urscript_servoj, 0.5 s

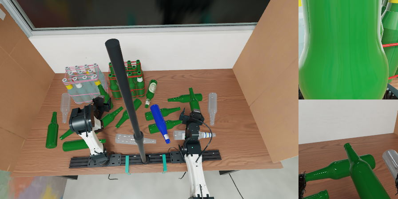R joints -1 2 0 -2 14 1, 235 -299 190, 96 -28 -5, -28 -96 1, 92. L joints 12 107 20 79 25 3, 401 271 125, 97 -22 -12, -22 -98 -2, 64. Camera -200 -23 1008, 55 -1 -84, -4 -100 -1
servoj([-0.0169, 0.0332, 0.0049, -0.0377, 0.2453, 0.0240]) # right
rq_move(0) # right
servoj([0.2161, 1.8621, 0.3559, 1.3714, 0.4433, 0.0587]) # left
rq_move(79) # left

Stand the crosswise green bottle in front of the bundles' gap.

servoj([0.2190, 1.9120, 0.3501, 1.3892, 0.4636, 0.0615]) # left
rq_move(191) # left
